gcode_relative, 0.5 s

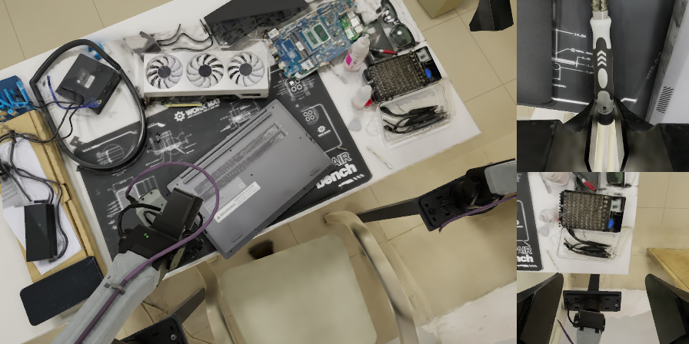R 272 -438 304, 46 1 -89, 1 -100 -1, 87. L 157 214 15, 15 3 -99, 22 -98 0, 17. Camera 106 67 812, 17 -8 -98, -42 -91 0

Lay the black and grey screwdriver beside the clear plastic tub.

T1 G91 G1 X0.0 Y0.0 Z0.0 A0.0 B0.0 C0.0 S83.6
T2 G91 G1 X-0.9 Y-0.5 Z32.8 A-1.7 B0.0 C0.6 S0.0
